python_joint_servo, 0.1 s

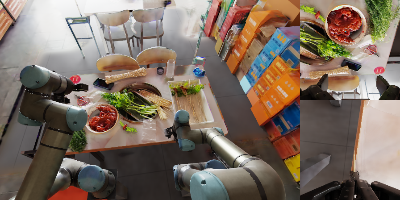R joints 93 -105 152 -137 -90 82, 247 -158 20, 0 1 -100, 98 21 0, 2. L joints 72 -127 111 -104 -81 -14, 376 368 427, 50 1 -87, 0 100 1, 88. Camera -142 2 1067, 56 0 -83, -4 -100 -3
right.servo_j([1.618, -1.825, 2.654, -2.398, -1.572, 1.424])
right.gripper.move(0.002)
left.servo_j([1.258, -2.214, 1.945, -1.814, -1.420, -0.251])
left.gripper.move(0.088)

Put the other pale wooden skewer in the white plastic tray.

right.servo_j([1.617, -1.963, 2.588, -2.197, -1.572, 1.425])
right.gripper.move(0.000)
